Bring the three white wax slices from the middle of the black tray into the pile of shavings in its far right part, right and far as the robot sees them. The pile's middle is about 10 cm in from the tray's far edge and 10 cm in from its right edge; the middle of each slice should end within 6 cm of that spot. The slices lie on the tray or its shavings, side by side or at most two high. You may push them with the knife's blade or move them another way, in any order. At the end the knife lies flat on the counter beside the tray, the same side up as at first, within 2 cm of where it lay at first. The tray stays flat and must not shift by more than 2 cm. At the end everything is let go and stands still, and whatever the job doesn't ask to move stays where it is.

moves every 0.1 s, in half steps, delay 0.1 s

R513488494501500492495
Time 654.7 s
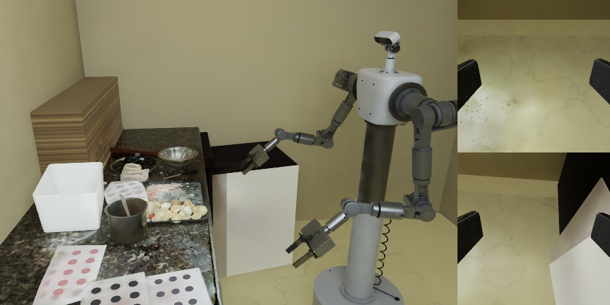C520 R523723795425566490484497599094e656684818 L568736586426566489486501599093e706687601 E500537

R528480488500500484495 L503504496
R542462478502502474489 L505506497
R552454473503502468490 L502504498
R553448469503502468486
R555450470503502466489
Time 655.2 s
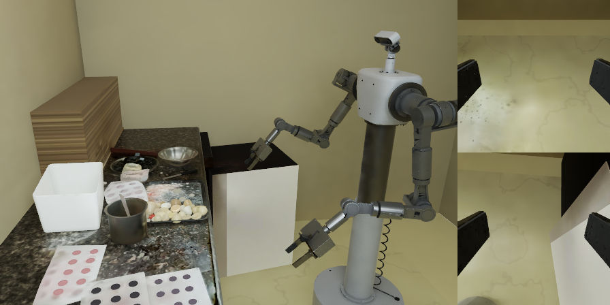C520 R535712789446584494484497599074e645681812 L568736586426566489486501599093e706687601 E500537

R555448470503502466486
R555446470503500466489
R555446470503500466486
R553446469503502466489
R542456474502502474491
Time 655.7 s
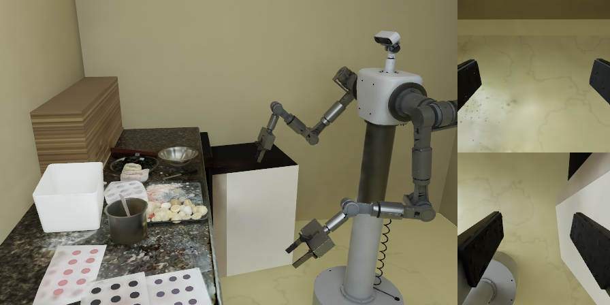C520 R549697782473596497485499599053e628673804 L568736586426566489486501599093e706687601 E500537

R533466481501502480493
R520484491500500488500
R505498497
R504504499
R504504501
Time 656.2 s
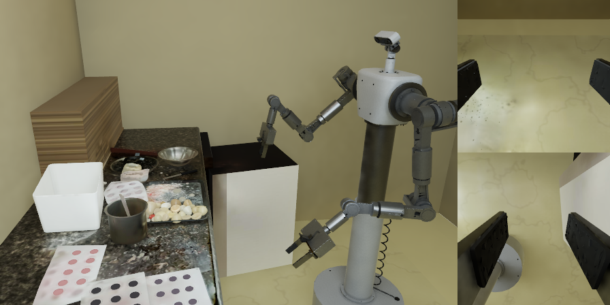C520 R552694779480598497485500599048e620668800 L568736585426566488486501599093e706687601 E500537

R502504500
R502504500
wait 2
B505498505
B509497510
B514496514
B517495515
B519494516
B519494516
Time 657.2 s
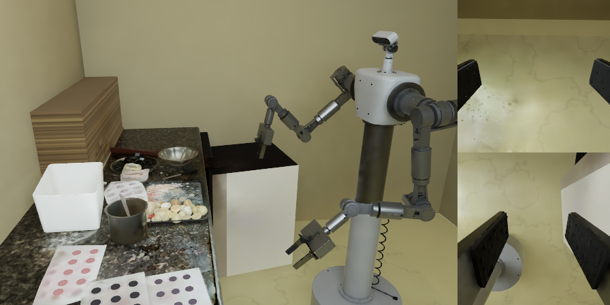C520 R547694776480598496482500598048e615668799 L567736583426566487483501599093e705687602 E500537

B519494516
B519494516
B518494516
B518494516
B518494516
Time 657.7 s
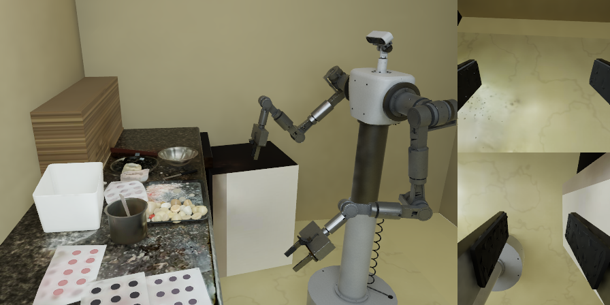C520 R538694771480598496479500598048e606668796 L566736579427566484480501598093e703687603 E500537

B519494516
B519494516
B519494516
B519494516
B518494516
